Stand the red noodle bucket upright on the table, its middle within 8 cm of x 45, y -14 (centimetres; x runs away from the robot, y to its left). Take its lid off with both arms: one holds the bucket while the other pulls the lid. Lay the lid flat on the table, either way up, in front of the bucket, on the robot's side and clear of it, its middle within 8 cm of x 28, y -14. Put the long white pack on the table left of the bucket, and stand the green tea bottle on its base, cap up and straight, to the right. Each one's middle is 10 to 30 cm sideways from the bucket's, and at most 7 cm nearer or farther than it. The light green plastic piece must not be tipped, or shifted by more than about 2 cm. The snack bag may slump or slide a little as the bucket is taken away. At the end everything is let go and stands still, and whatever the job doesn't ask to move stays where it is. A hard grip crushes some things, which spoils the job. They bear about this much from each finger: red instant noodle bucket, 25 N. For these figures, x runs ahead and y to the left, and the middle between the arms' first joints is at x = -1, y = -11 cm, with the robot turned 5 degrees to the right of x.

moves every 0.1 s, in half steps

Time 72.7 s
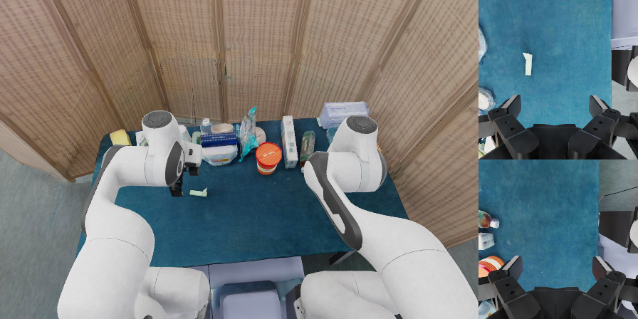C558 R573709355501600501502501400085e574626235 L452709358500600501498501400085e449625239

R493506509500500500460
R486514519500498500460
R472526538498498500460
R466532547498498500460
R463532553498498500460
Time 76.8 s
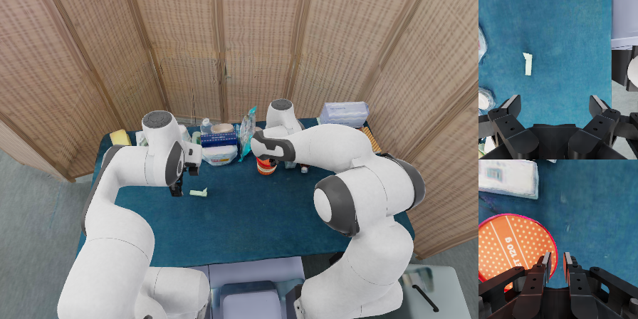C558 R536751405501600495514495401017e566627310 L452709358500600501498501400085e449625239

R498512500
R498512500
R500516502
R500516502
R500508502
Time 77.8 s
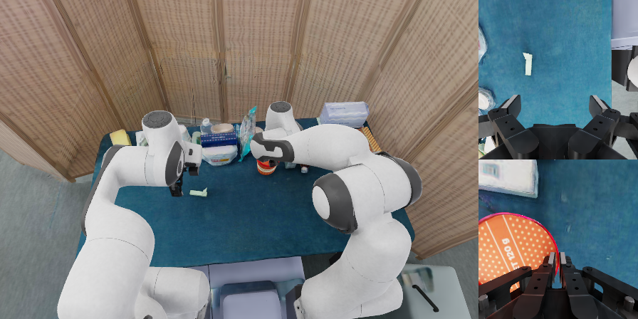C558 R535754405501600495515495401005e566628312 L452709358500600501498501400085e448625239

R500502500500500500495
R500502500500500500495
R500502498
R500502498
R500502498
R500502498
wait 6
R500496498 L507510507500500496500
R500488496 L515522513499500492500
R496480480500514500495 L528542527499502484500
R489472465500528500495 L533552535498502480500
R482474456500534500495 L535556539498502478500
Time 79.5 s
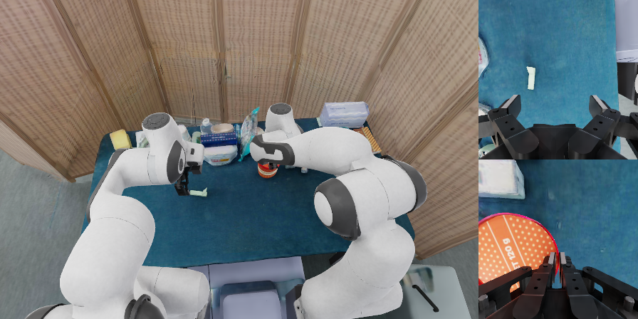C558 R534752399500600494501494400005e566626308 L457718362511599500497500400085e447622247

R480482458502536500495 L535552537498502478500
R481490466502536500495 L537550540500502478500
R480490472502536500495 L535550537500502478500
R476488480502538500495 L535552537500500478500
R471488485502538500495 L535552537498500478500
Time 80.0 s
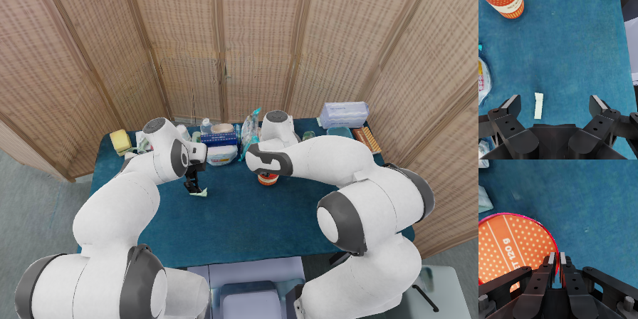C558 R529750390499600494470494405005e565623301 L465730370528596498496500400085e445618264

R471490489502536500495 L537552538500502478500
R471492491502536500495 L537552540500502478500
R470492497502536500495 L535552539500502478500
R468492499502536502495 L535552537498502478500
R466492503502538502495 L535550539498502478500
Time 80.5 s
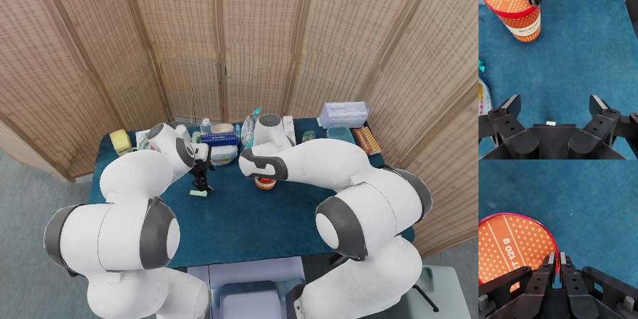C558 R521750387497600495437494423005e564622300 L475745380548588496494499400085e448618287

R465494507502538500495 L535552539500502478500
R463494507502536500495 L535550539500500478500
R463494509502536500495 L535550537500500478500
R467494509502536500495 L537550536498502478500
R465496509502536500495 L537552538498502478500
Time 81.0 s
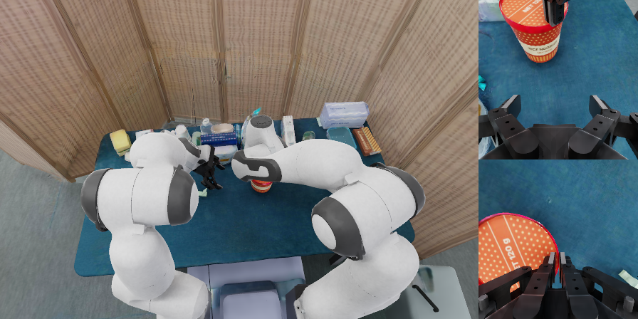C558 R513750387495600497414494449005e562623301 L485758388564577495493499400085e453625308

R465502507502536500495 L539552534500502478500
R466508503502534500495 L542552528500502478500
R478516502502518500495 L549548519498500478500
R490520501 L551548517498500478500
R500510504 L547544510500502480500
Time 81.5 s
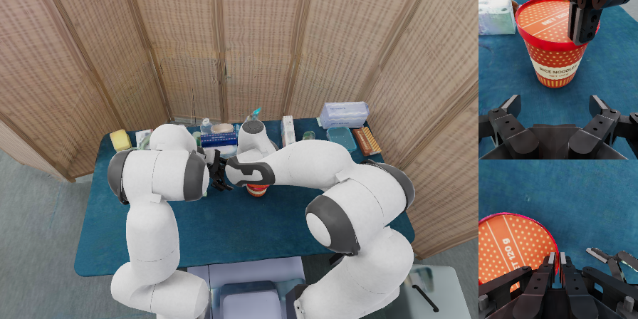C558 R507754386495600498407494465005e559624303 L496770393577563493491499400085e456636325

R504504504 L540536504500502482500
R505502507 L532526503499500486500
R505502507 L518512502501500492500
R505502507 L516512501501500494500
R505502507 L516510501501500494500
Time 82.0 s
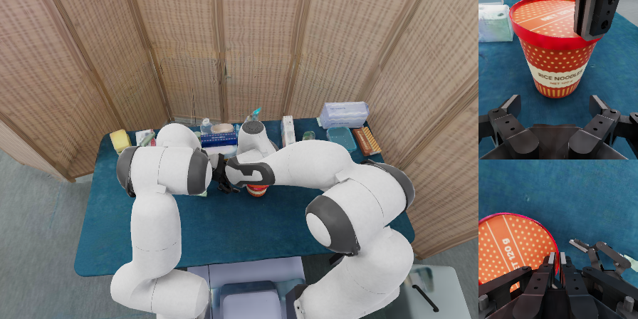C558 R507754386495600498407494465005e559624303 L502775393582556492490499400085e457641331

R505502507 L518516500501500492500
R505502507 L514514501
R505502507 L512510501501500494500
R505502507 L512508501
R505502507 L512512501499500494500
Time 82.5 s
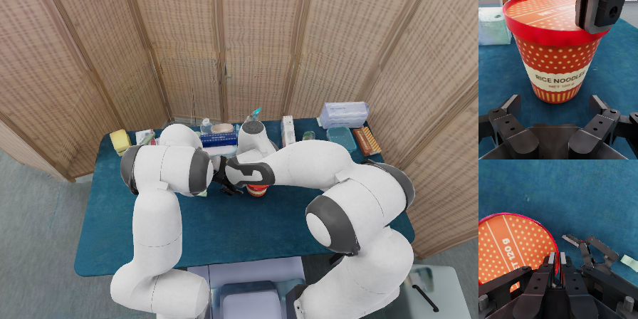C558 R507754386495600498407494465005e559624303 L506778393585552491490500400085e457644334

R505502507 L512512501
R505502507 L506506503
R505502507
R505502507
R505502507
R505502507
R505502507
R505502507
R505502507
R505502507
R505502507
R505502507
R505502507
R505502507
R505502507
R505502507 L508504499
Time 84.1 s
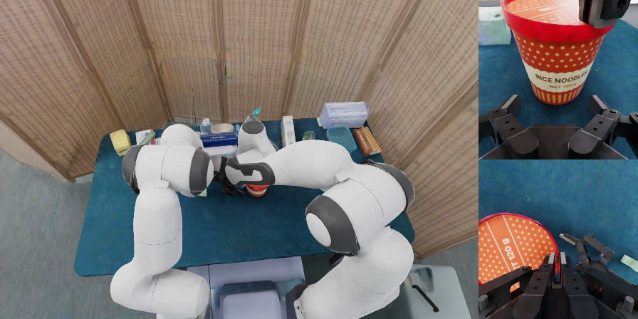C558 R507754386495600498407494465005e559624303 L508779393586550491490500400085e457646336

R505502507 L514506497
R505502507 L518508498
R505502507 L516506499
R505502507 L514504499
R505502507 L510502499
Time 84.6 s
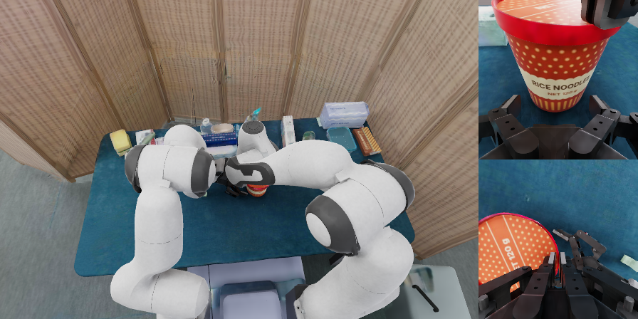C558 R507754386495600498407494465005e559624303 L511781392586550491490500400085e458647336

R505502507 L512502499
R505502507 L514502499
R505502507 L512502501
R505502507 L506502501
R505502507
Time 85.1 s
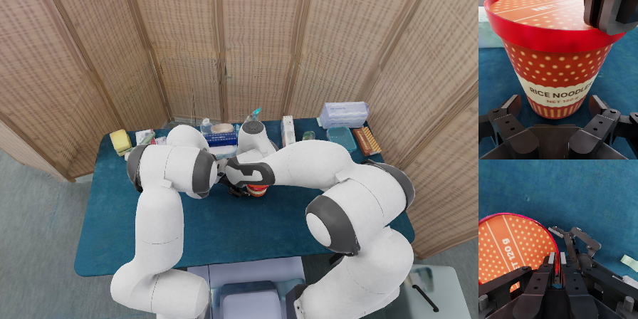C558 R507754386495600498407494465005e559624303 L514781392586550491490500400085e459647336

R505502507
R505502507
R505502507
R505502507
R505502507
R505502507
R505502507
R505502507
R505502507
R505502507
R505502507
R505502507 L500500500500500498494
R505502507 L500500500500500498494
R505502507 L498500500500500500495
R505502507
R505502507
R505502507
R503502506
R503502506
R503502506
R503502506
R503502506
R503502506
R505498507498500502495 L502500500
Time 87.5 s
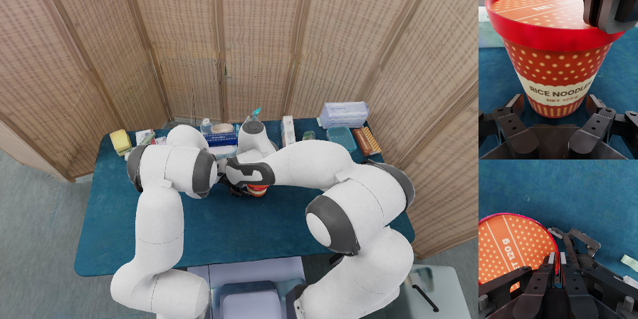C558 R507754386495600498407494465005e559624303 L514781392586550491490500400078e459647336

R505496507497500506495
R505492507497500508495 L504500500
R504490504497500510495
R502488502497498512495 L504500502
R500484502495498514495 L504500502
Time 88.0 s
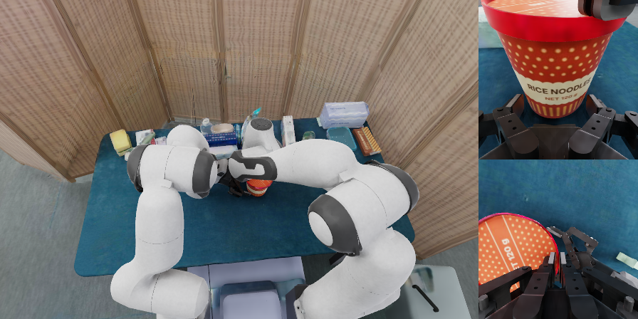C558 R508753386489599496407488465005e561624303 L514781392586550491490499401078e459647336

R498482502495500512495 L504500502
R498482502495500512495 L504500500
R498478502497500514495 L506500501
R498474502497500514495 L508500501
R496468502497498512495 L508500503
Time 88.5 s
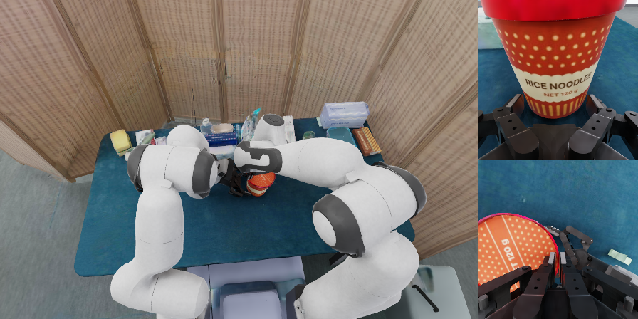C558 R510750387478597492409477466005e563623301 L515781391586550491490499401078e460647336

R494464499497498508495 L508502503
R492470501 L504502502
R496476502 L504500502
R500484504 L502500502
R502480504
